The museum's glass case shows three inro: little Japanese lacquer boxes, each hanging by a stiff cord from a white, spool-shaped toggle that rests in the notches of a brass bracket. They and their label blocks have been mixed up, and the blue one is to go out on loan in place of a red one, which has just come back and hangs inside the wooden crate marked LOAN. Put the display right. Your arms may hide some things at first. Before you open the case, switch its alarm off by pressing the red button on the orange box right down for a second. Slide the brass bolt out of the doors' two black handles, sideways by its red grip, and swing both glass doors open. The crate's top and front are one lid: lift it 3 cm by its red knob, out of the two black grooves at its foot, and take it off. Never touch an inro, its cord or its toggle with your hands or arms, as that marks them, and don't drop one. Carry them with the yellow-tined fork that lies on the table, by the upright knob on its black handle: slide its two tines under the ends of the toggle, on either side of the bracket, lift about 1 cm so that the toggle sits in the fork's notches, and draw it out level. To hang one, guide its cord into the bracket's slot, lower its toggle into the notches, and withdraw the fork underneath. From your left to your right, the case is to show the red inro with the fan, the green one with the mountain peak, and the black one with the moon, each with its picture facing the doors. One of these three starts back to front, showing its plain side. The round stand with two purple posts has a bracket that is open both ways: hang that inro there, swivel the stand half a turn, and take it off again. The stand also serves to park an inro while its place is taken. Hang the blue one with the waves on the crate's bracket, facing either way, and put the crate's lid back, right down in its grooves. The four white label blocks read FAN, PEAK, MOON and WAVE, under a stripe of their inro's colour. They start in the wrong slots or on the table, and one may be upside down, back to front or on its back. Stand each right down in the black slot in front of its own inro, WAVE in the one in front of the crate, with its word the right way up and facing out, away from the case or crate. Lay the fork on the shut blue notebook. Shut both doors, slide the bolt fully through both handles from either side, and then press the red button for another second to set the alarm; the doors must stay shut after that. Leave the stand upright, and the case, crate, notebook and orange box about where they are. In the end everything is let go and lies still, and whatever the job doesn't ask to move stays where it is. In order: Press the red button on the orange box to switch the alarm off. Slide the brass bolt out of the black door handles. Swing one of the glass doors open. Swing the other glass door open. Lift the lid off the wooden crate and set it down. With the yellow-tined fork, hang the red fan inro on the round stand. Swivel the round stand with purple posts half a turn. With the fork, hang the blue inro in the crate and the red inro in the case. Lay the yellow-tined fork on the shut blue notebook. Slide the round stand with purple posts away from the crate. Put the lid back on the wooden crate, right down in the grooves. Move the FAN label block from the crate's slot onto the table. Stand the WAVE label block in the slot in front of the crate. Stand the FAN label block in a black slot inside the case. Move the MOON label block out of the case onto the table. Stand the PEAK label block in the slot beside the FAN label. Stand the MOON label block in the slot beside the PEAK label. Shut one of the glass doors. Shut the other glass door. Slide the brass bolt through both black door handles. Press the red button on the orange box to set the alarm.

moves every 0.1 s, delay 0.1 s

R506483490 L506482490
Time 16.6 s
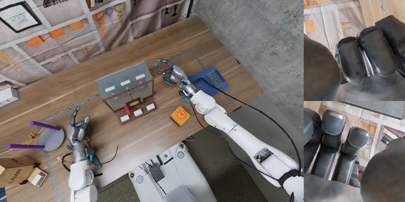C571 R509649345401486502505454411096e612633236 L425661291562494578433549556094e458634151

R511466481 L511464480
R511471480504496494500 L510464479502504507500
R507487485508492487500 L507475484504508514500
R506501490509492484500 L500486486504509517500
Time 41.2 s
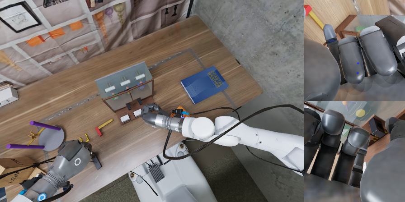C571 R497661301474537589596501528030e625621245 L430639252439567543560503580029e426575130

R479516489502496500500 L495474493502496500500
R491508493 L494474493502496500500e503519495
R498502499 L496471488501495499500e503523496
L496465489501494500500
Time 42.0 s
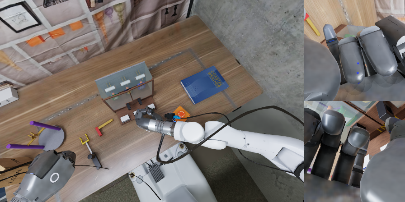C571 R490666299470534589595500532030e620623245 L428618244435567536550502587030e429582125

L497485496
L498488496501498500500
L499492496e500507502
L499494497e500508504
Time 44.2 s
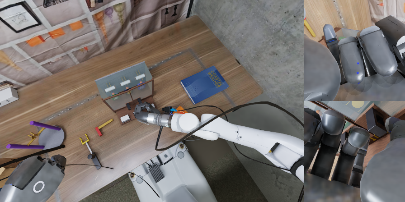C571 R488672307468534588594500535030e617623248 L426609241434567533545500589030e428585127

R497502507
R498501505
R499502503500499501492
R499503501500499501492
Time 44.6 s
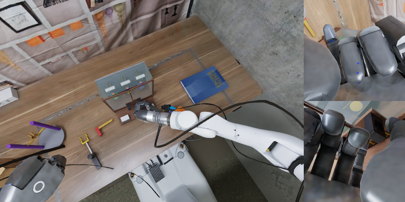C571 R487673309467534588594500535029e615623248 L426609241434567533545500589030e428585127

R500504501500500500489
R501505500500501499493
R500503500500500500492
R500501500500500500495
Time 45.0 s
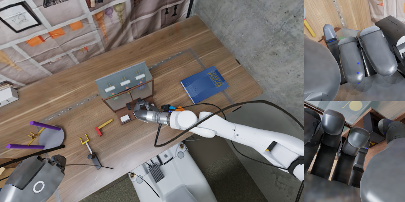C571 R486674310467534588594501535015e615624248 L426609241434567533545500589030e428585127

hold
hold
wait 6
R505501496500492500500
R510501491500484500500
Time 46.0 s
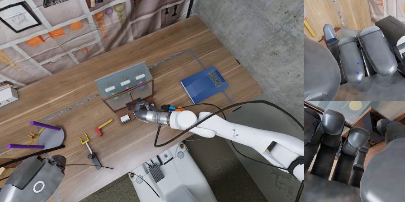C571 R487674309465533588593501537013e616623249 L426609241434567533545500589030e428585127

R514501490500480500500
R515501491500479499500
R516501493500479499500
R516501494500480500500
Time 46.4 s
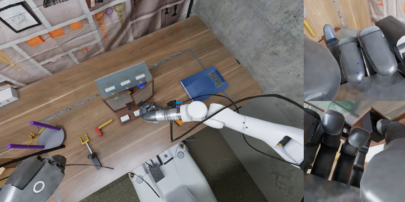C571 R492674305443534575580500561013e622616252 L426609241434567533545500589030e428585127

R515501496500482500500
R513501497500485500500
R510500498500488500500
R506500500501493500500
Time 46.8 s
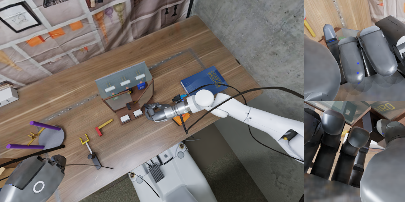C571 R497674303427534559563501578013e623612255 L426609241434567533545500589030e428585127

R505501500501493500500
R507501500500491500500e496491510
R508500500500491500500e495489512
R508501500500491499500
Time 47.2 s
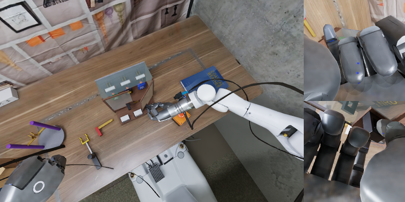C571 R499674302420533551554501584013e622611257 L426609241434567533545500589030e428585127

R506501500500493499500
R503500501500497500500
hold
hold
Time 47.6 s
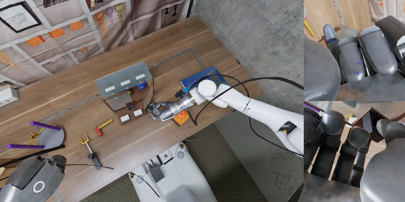C571 R501674302417534545548501588013e620609259 L426609241434567533545500589030e428585127

hold
R502497501501499500525
R503494501501499500525
R502494501500500500512
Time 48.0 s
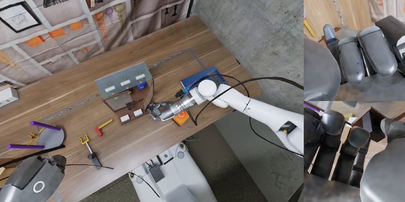C571 R502674302417534544547500588025e621609259 L426609241434567533545500589030e428585127

R499495500e501494503
R498497500
R499498499
R499499499
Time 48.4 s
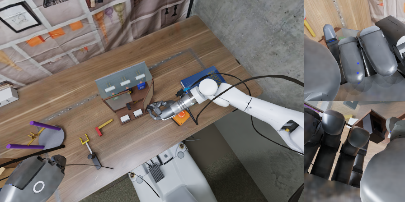C571 R502673303417534545548500588031e621607260 L426609241434567533545500589030e428585127

R499498499
R499498499
hold
hold
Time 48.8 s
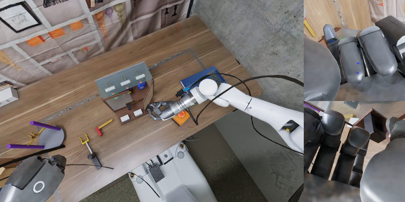C571 R502673302417534544547500588031e622607260 L426609241434567533545500589030e428585127

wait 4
R512496494
R523491487
R519484485496503497500
R507477485491506495500
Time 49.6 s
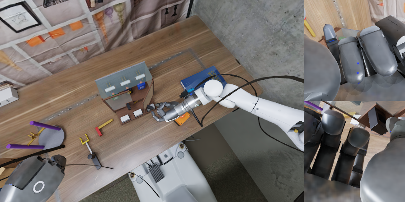C571 R507670300418535545548501588031e626604259 L426609241434567533545500589030e428585127

R494468486488508494479e510474507
R490466489488509493479e504475510
R490466490488509491480
R490467490488510491491
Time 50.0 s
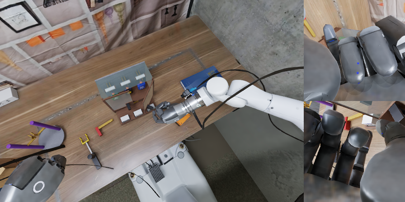C571 R505659295428551547560511579005e631595261 L426609241434567533545500589030e428585127

R489465494489511492500
R489466496490512492500
R488468497491512492500
R488469498491512492500
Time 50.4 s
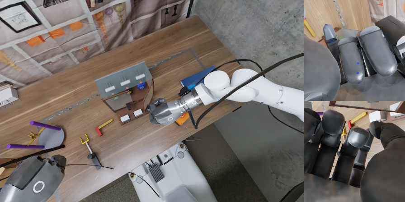C571 R502648292444567548574516565000e627591265 L426609241434567533545500589030e428585127

R488470502491512492500
R488472505491513492500
R487475510492514493500
R486478511492515493500
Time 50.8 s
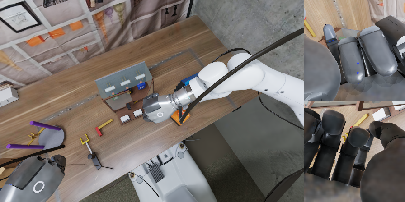C571 R498638291462580546587514548000e619589271 L426609241434567533545500589030e428585127

R486481514492515492500
R486484515493515492500
R485488518493516493500
R483490520493516494500
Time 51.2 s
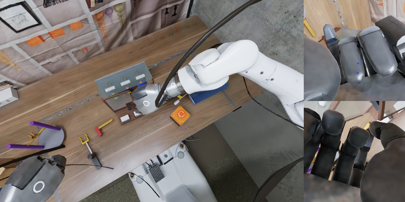C571 R492631296481588543596508526000e608586275 L426609241434567533545500589030e428585127

R484495521493515494500
R485497519495512495500
R488498516496510496500
R492499510497506498500
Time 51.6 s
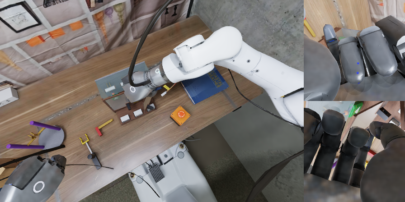C571 R487629303495593537600502506000e599583278 L426609241434567533545500589030e428585127

R496504506499503499500
R498508504
R498510503499502499500
R498510502
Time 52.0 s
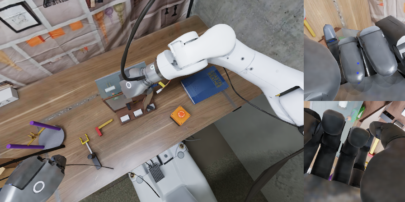C571 R485629306498593536600501502000e596582279 L426609241434567533545500589030e428585127

R499510501
R499510501
R499509501499501500500
R499506501
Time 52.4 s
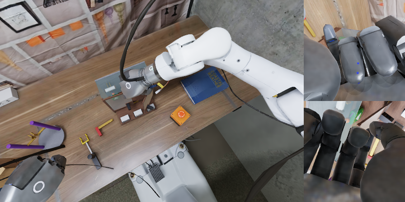C571 R485632306499594535600501501000e595583278 L426609241434567533545500589030e428585127

R500504501
R500502500
hold
hold
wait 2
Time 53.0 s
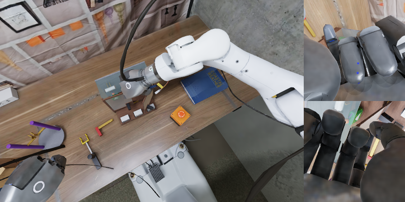C571 R484633306499594535600501500000e595584278 L426609241434567533545500589030e428585127

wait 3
R499509501
R499518501
R504520497500501499500
R508517494499502499500
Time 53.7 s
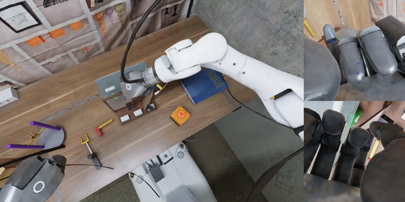C571 R484637307499594535600501500000e596585278 L426609241434567533545500589030e428585127

R515509490500503499500
R521504488500504499500
R527500486500505500500
R532500486500507500500
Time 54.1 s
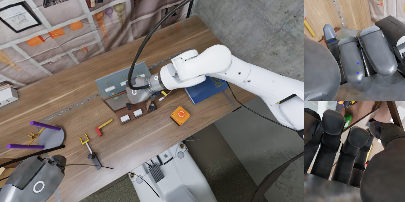C571 R490641304502594535600500494000e603588276 L426609241434567533545500589030e428585127

R537500490500508500500
R538500493500508500500
R530500497500507500500
R530500502500507500500
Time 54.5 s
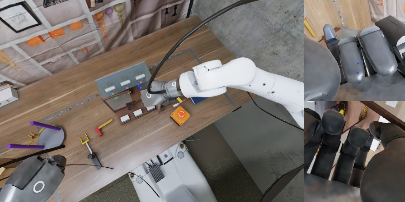C571 R503641301506594534599500483000e617588271 L426609241434567533545500589030e428585127

R533500507500507500500
R529500509500506499500
R527500513500507499500
R527499518500508500500
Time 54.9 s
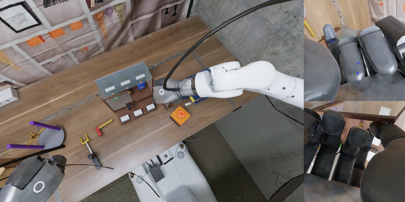C571 R514641304509594533597500474000e627585267 L426609241434567533545500589030e428585127

R524500517501507500500
R520499520500507500500e509501493
R517499521500507500500e505504495
R513499519500506500500
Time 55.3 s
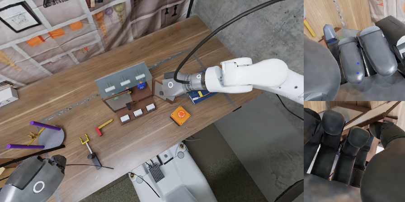C571 R523641311512594532594500465000e632584264 L426609241434567533545500589030e428585127

R509500516500505500500
R508500516500505500500
R508499516500505500500
R505499510
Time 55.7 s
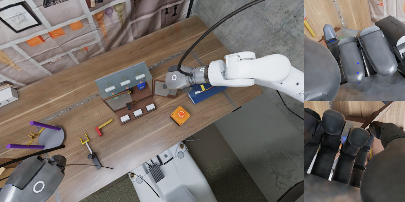C571 R526641317514594531591500459000e632584264 L426609241434567533545500589030e428585127

R503498509501503500500
R502498509
R502498509500502500500e496508501
R502498509500503500500e495509501
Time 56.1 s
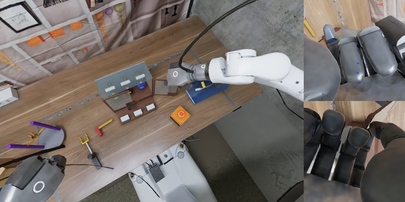C571 R527641321516594531590500455000e632585264 L426609241434567533545500589030e428585127

R501498508
R502499508500502500500
R502499507
R501498504
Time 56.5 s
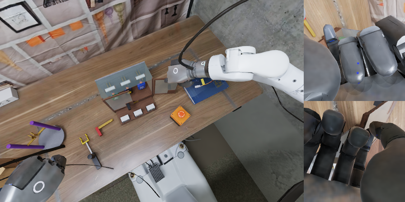C571 R528641323516594530588500453000e631587264 L427609241434567533545500589030e428585127

R500498501
hold
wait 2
R501489497 L508509508501502502500
R501479493 L517518517503504503500
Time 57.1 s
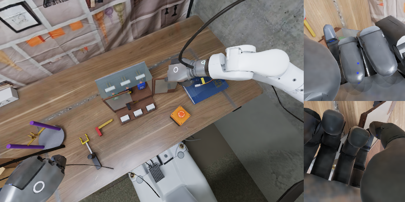C571 R528641324517594530588499452000e631587264 L426610241433567533545501589030e428586127

R500472492 L526524521503505502500
R500480496 L519516513501504501500
R502485504505501498500 L518516513501504501500
R504487508508501496500 L518518518503504503500e502521513
